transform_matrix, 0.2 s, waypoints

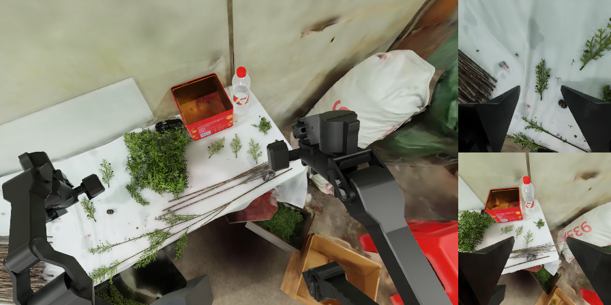R 354 -235 276, 74 -3 -67, -3 -100 1, 86. L 418 422 70, 6 22 -97, 37 -91 -18, 68. Camera 149 -3 769, 40 -11 -91, -28 -96 0
right matrix: 0.673 -0.028 0.740 0.354 -0.011 -1.000 -0.028 -0.235 0.740 0.011 -0.673 0.276; gripper: 0.086
left matrix: 0.926 0.373 0.056 0.418 0.354 -0.910 0.216 0.422 0.132 -0.180 -0.975 0.070; gripper: 0.068

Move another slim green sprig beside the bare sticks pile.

right matrix: 0.672 -0.028 0.740 0.354 -0.011 -1.000 -0.028 -0.235 0.741 0.011 -0.672 0.276
left matrix: 0.926 0.373 0.057 0.419 0.354 -0.910 0.216 0.421 0.132 -0.180 -0.975 0.083; gripper: 0.069
